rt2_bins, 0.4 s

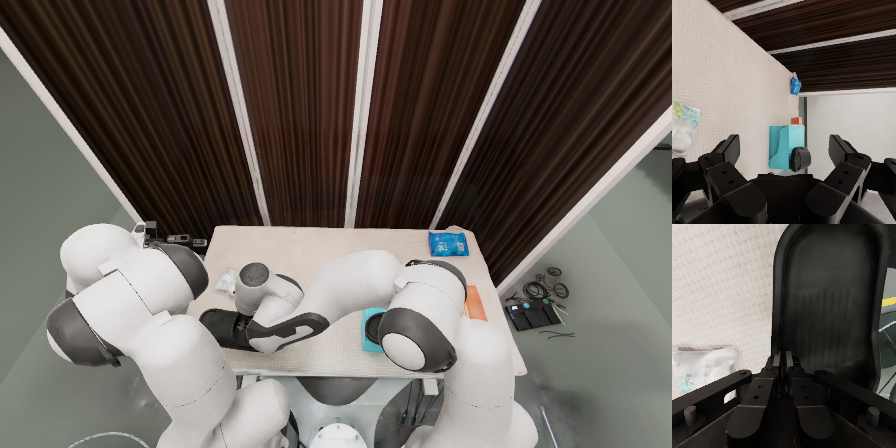R 314 329 115, 5 25 -97, -98 21 0, 3. L 454 476 280, 33 -88 -34, 1 -36 93, 85. Camera -61 52 1060, 65 1 -76, 6 -100 3

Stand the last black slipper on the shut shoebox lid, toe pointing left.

0 128 128 128 128 128 128 254 128 128 128 128 128 128 0
